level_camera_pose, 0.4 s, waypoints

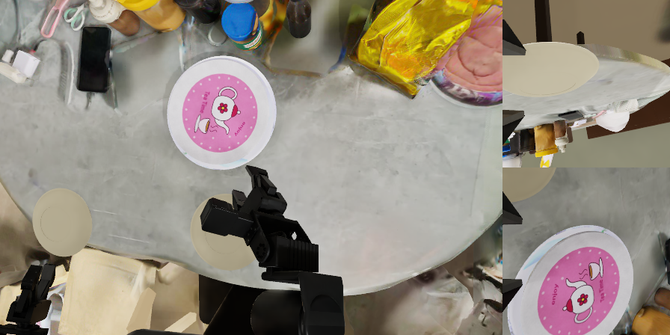R -135 627 -54, -47 75 47, 51 -20 84, 56. L -671 658 -286, 8 33 94, 29 -91 29, 57. Camera 712, -19 98 -4, 98 19 0
R466657236453575547551480584056 L332664178508533594529409529057

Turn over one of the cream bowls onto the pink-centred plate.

R464657235455577544562492578056 L332674178511520597506402519046
